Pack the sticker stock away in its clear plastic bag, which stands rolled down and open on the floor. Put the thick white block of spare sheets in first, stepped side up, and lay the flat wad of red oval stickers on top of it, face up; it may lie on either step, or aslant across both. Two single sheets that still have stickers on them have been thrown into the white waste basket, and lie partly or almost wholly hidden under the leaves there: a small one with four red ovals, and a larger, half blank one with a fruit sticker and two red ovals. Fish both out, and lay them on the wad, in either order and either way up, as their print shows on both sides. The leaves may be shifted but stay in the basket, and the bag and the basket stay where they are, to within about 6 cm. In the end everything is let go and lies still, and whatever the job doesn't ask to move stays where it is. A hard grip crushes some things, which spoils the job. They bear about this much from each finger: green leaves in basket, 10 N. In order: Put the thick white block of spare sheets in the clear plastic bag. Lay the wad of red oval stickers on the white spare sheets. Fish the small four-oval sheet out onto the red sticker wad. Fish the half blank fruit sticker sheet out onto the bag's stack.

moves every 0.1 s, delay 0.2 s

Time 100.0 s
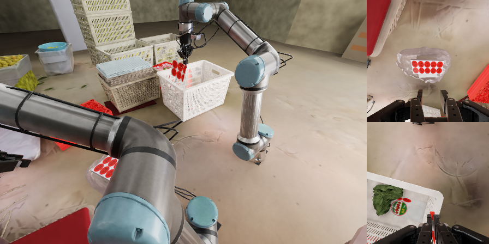C540 R502595504500600500438500422006 L383601322524582552409500542034

hold
hold
hold
hold
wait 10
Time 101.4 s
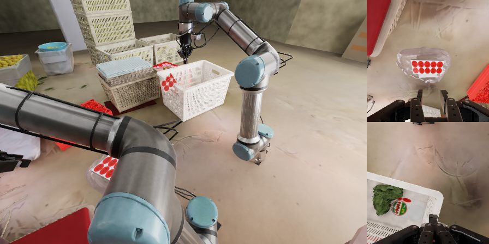C540 R502595504500600500438500422000 L383601322524582552409500542034

hold
hold
hold
hold
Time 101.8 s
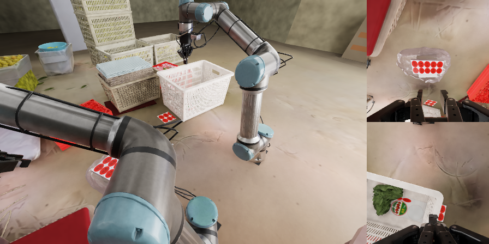C540 R502595504500600500438500422000 L383601322524582552409500542034

hold
hold
R491504497499499500500
R465515486497498501500
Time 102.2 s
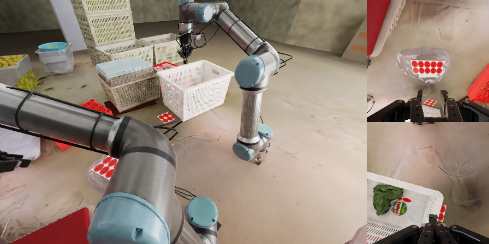C540 R502595504500600500438500422000 L383601322524582552409500542034

R427532466494495502500
R385553437490493503500
R398547443491493503500
R372565411489492502500
